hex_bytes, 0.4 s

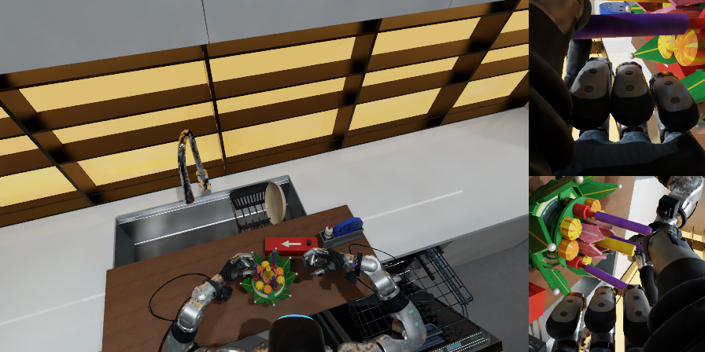R 122 800 290, -79 17 -59, 60 -1 -80, 18, tips 14 -91 142, 11 -119 140, 12 -90 92, 28 -90 92, 44 -95 87. L -35 831 308, 98 8 -15, 14 17 98, 10, tips -5 101 132, -7 122 131, 0 97 84, 14 99 85, 28 102 82. Camera 1038, -1 78 63, 100 1 0

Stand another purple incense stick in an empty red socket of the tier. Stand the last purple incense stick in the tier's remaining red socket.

800800800800800800C198008008008008008008008008008008008008008008008008057FA8018027F7BC7800800800800800800800800800800800800800800800
